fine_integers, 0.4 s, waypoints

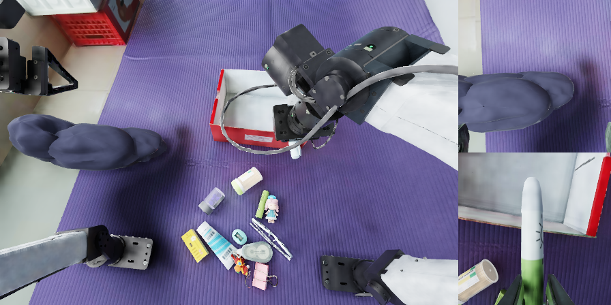R 286 -110 176, 31 -2 -95, 13 -99 6, 18. L 278 351 310, 48 -1 -88, -2 -100 0, 98. Camera 56 -5 560, 40 7 -92, 9 -100 -4
28569,-11023,17582,30555,2181,4894,1800,27770,35060,31047,30383,-341,7722,9820

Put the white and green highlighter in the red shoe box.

40752,-9080,16936,30844,1383,5928,0,27766,35060,31049,30383,-340,7722,9820
